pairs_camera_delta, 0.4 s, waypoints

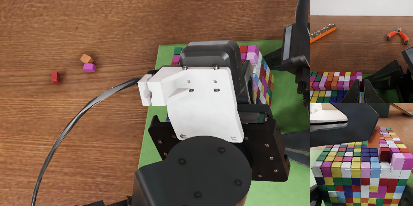R 105 1 758, -86 7 51, 16 -91 38, 81. L 75 -25 700, 28 -75 60, 91 0 -42, 6. Camera 698, -37 -41 -83

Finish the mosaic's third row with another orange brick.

R: position x=+0 y=+0 z=+0 rotation rx=+0.0 ry=+0.0 rz=+0.0 grip=-2 | L: position x=+3 y=+0 z=+12 rotation rx=-1.0 ry=-1.0 rz=+0.9 grip=-3
